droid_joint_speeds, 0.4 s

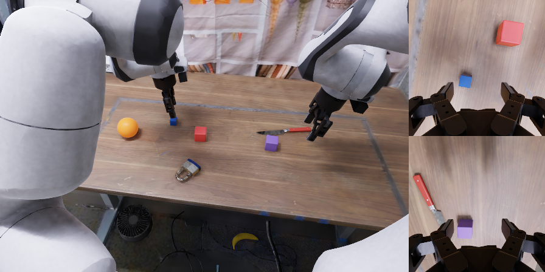R joints 3 9 -5 -133 19 142 30, 520 -245 142, 3 18 -98, -100 3 -2, 72. L joints -27 31 27 -112 -32 135 53, 616 219 94, 0 -14 -99, -97 -22 3, 72. Camera -117 -2 703, 70 10 -70, 14 -99 0

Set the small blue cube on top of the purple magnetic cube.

[-0.14, -0.40, -0.09, -0.20, -0.47, -0.16, 0.08, 0.15, -0.07, 0.08, 0.09, 0.09, 0.12, -0.05, -0.16, 0.16]
